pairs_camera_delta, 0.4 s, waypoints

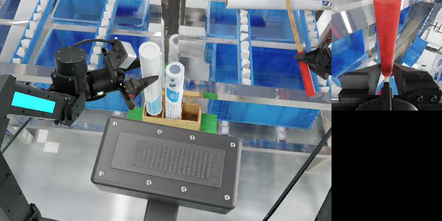R 364 -135 895, -68 -20 71, -60 -40 -69, 20. L -41 -93 778, 87 -27 41, -44 -80 40, 43. Camera 767, 0 -42 -91

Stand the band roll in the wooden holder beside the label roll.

R: position x=+0 y=+0 z=+0 rotation rx=+0.0 ry=+0.4 rz=+0.0 grip=-20 | L: position x=-1 y=+5 z=+13 rotation rx=-0.1 ry=+0.0 rz=-0.3 grip=-43
